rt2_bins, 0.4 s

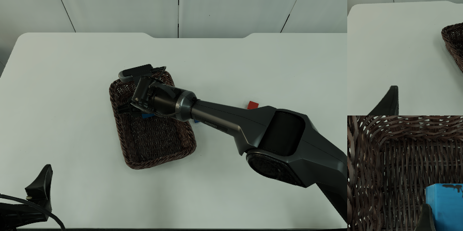R 381 126 69, 44 10 -89, 26 -96 2, 50. L 118 313 295, 86 3 -50, 1 -100 -4, 100. Camera 5 62 672, 49 -1 -87, -3 -100 0

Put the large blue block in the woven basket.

0 128 127 122 128 128 128 233 128 128 128 128 128 128 0
